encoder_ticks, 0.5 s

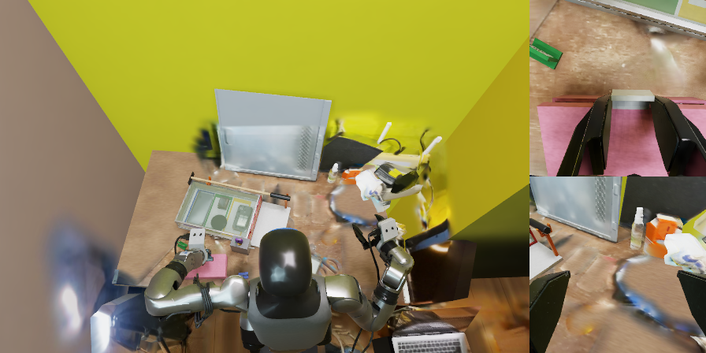R joints 4 -26 -55 -34 25 52 61, 232 -273 191, 88 37 -30, 37 -93 -4, 82. L joints -111 117 -135 -28 -103 27 22, 191 273 60, 40 -1 -92, -1 -100 0, 30. Camera -143 41 1156, 50 1 -87, -3 -100 -2
2091,1750,1417,1662,2328,2636,2748,82,786,3377,509,1724,873,2356,2295,30

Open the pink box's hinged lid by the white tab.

2091,1750,1417,1662,2328,2636,2748,82,1191,3508,566,1596,1152,1851,2224,0
